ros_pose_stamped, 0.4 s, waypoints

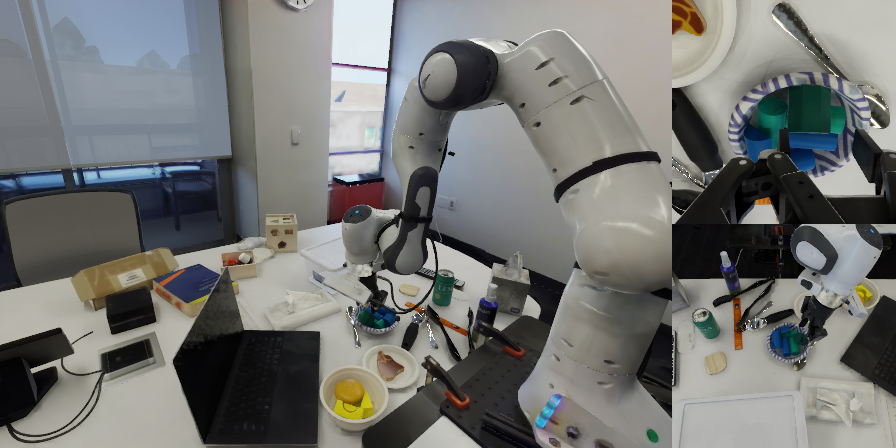R 516 -29 94, 12 -28 -95, 97 22 5, 52. Camera -69 565 673, 73 -58 -36, -61 -79 3
pose: {position: {x: 0.5156, y: -0.0293, z: 0.0942}, orientation: {x: 0.619, y: 0.770, z: -0.073, w: 0.135}}
gripper: {position: 0.0516}

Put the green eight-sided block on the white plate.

pose: {position: {x: 0.5189, y: -0.0322, z: 0.0610}, orientation: {x: 0.624, y: 0.765, z: -0.062, w: 0.145}}
gripper: {position: 0.0517}
